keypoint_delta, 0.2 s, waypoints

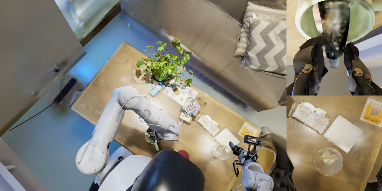R 523 1098 23, 16 75 65, 97 0 -24, 119. L 45 1265 88, -38 93 -1, 2 -1 -100, 25. Camera 1377, 0 97 26, 100 0 0

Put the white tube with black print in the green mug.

R500500500495500501504500499 L507507501495498513495498490
